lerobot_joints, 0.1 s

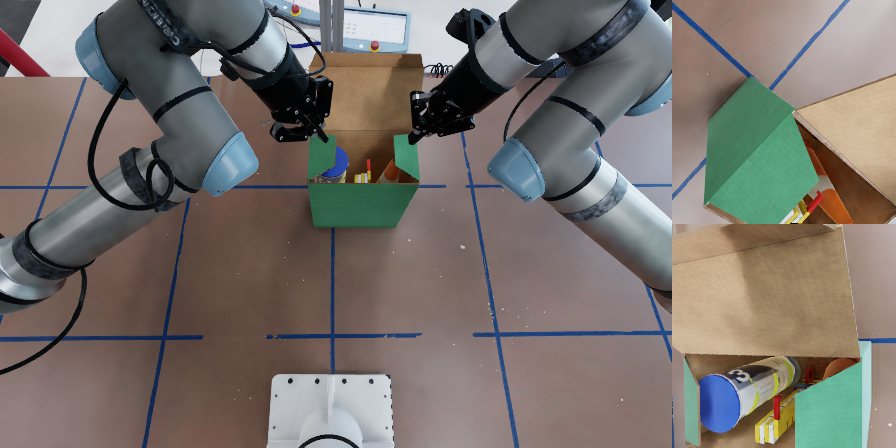R joints 56 -53 107 -88 139 63, 528 -158 327, 1 40 -91, -3 -91 -40, 1. L joints -50 -143 -94 -94 -136 -110, 531 8 330, -2 -40 -91, 66 -70 30, 0. Camera 188 -8 796, 35 -1 -94, -2 -100 1
{"right_j1.pos": 56.3, "right_j2.pos": -53.3, "right_j3.pos": 106.7, "right_j4.pos": -88.5, "right_j5.pos": 138.9, "right_j6.pos": 63.0, "right_grip.pos": 1, "left_j1.pos": -49.8, "left_j2.pos": -143.1, "left_j3.pos": -94.0, "left_j4.pos": -93.9, "left_j5.pos": -135.7, "left_j6.pos": -109.6, "left_grip.pos": 0}

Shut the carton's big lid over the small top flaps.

{"right_j1.pos": 58.3, "right_j2.pos": -45.5, "right_j3.pos": 105.5, "right_j4.pos": -100.4, "right_j5.pos": 136.7, "right_j6.pos": 73.5, "right_grip.pos": 34, "left_j1.pos": -52.3, "left_j2.pos": -138.4, "left_j3.pos": -101.3, "left_j4.pos": -87.4, "left_j5.pos": -136.9, "left_j6.pos": -105.0, "left_grip.pos": 46}
